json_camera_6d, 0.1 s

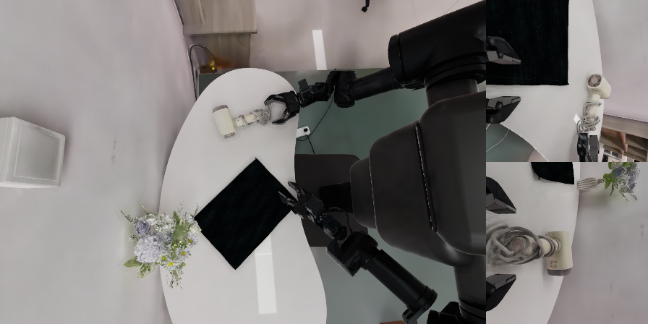R 104 -197 910, -92 36 19, -33 -93 17, 81. L 166 107 862, -62 -53 59, 71 -70 12, 46. Camera 894, 0 -18 -98
{"right": {"position": [0.104, -0.197, 0.910], "rotation": [-0.235, -0.093, -0.967, -0.326, -0.930, 0.169], "gripper": 0.081}, "left": {"position": [0.166, 0.107, 0.862], "rotation": [-0.346, -0.487, -0.802, 0.707, -0.698, 0.118], "gripper": 0.046}}

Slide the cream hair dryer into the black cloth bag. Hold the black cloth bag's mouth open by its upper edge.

{"right": {"position": [0.098, -0.194, 0.913], "rotation": [-0.238, -0.093, -0.967, -0.324, -0.931, 0.169], "gripper": 0.079}, "left": {"position": [0.166, 0.108, 0.866], "rotation": [-0.343, -0.491, -0.801, 0.711, -0.693, 0.120], "gripper": 0.045}}
